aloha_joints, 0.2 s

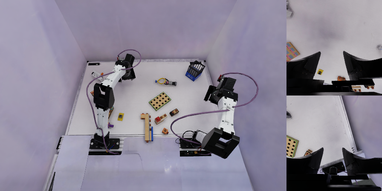R joints -26 65 59 -50 -1 0, 242 -419 167, 50 -23 -83, -42 -91 0, 70. L joints -20 125 116 -59 -20 -34, 467 177 115, 44 20 -88, 31 -95 -6, 80. Camera -178 27 953, 51 1 -86, 0 -100 -2
[-0.351, 2.187, 2.018, -1.035, -0.341, -0.588, 0.98, -0.448, 1.142, 1.029, -0.869, -0.018, -0.006, 0.85]

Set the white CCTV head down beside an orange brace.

[-0.266, 2.199, 2.056, -0.992, -0.395, -0.648, 0.98, -0.448, 1.142, 1.029, -0.869, -0.018, -0.006, 0.86]
